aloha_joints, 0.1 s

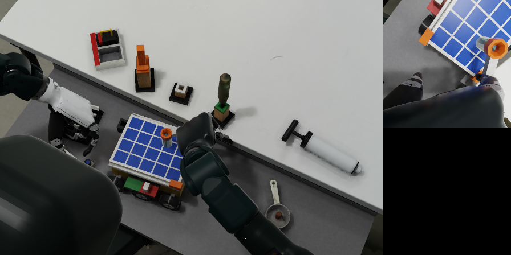R joints -56 -22 56 -8 -53 9 55, 440 2 94, -1 4 -100, 68 73 3, 77, tips -22 81 171, -23 177 186, -35 84 132, -58 91 125, -76 101 110. L joints -53 65 -69 3 -12 -20 -38, 315 236 82, -68 -42 -59, 68 -67 -31, 35, tips 35 79 176, 42 151 193, 45 88 133, 67 94 123, 84 103 107. Camera 14 -225 1214, 38 21 -90, 49 -87 0
[-0.929, 1.134, -1.207, 0.051, -0.214, -0.349, -0.670, 0.35, 0.035, 0.079, 0.176, 0.042, 0.151, 0.193, 0.045, 0.088, 0.133, 0.067, 0.094, 0.123, 0.084, 0.103, 0.107, -0.976, -0.379, 0.980, -0.145, -0.923, 0.160, 0.959, 0.82, -0.022, 0.081, 0.171, -0.023, 0.177, 0.186, -0.035, 0.084, 0.132, -0.058, 0.091, 0.125, -0.076, 0.101, 0.110]

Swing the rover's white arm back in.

[-0.909, 1.177, -1.214, -0.193, 0.103, -0.147, -0.566, 0.42, 0.035, 0.080, 0.176, 0.042, 0.151, 0.193, 0.045, 0.088, 0.133, 0.067, 0.094, 0.123, 0.084, 0.103, 0.107, -0.974, -0.373, 0.986, -0.150, -0.936, 0.165, 0.958, 0.87, -0.022, 0.082, 0.171, -0.023, 0.176, 0.186, -0.035, 0.084, 0.132, -0.058, 0.091, 0.125, -0.076, 0.101, 0.110]
